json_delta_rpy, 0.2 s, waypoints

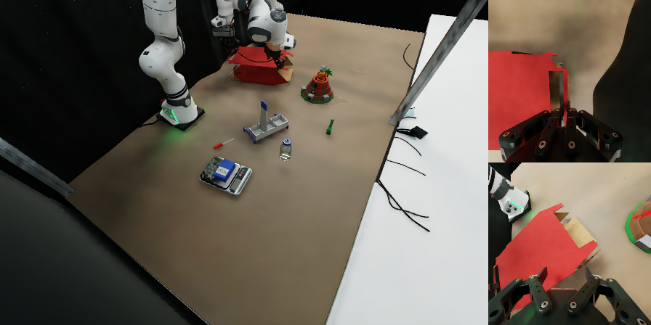R 269 -4 138, -23 43 -87, 88 -28 -37, 86. L -59 14 126, 0 0 -100, -96 -28 0, 9. Camera 811 -1087 771, -37 48 -80, 84 54 -6

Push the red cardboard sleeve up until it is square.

{"right": {"position": {"x": 1.9, "y": 0.3, "z": -13.2}, "rotation": {"roll": 0.0, "pitch": -0.3, "yaw": -0.1}, "grip": 0.95}, "left": {"position": {"x": -0.1, "y": -0.1, "z": 0.1}, "grip": 0.00}}
